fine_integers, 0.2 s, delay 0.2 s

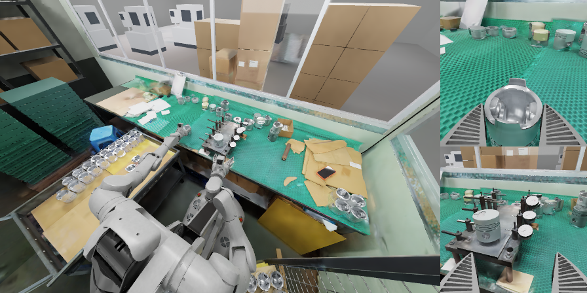R 547 28 415, 87 27 -41, 30 -96 0, 113. L 790 603 237, 79 39 -48, 44 -90 -1, 84. Camera 65 -213 1157, 56 32 -76, 49 -87 0
54661,2822,41484,-24820,-3751,-16044,11318,78972,60333,23658,-24486,-5699,-14524,8436

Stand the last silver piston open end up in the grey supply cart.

54652,2851,41470,-24823,-3743,-16051,11389,79031,60187,23649,-24529,-5673,-14536,4372
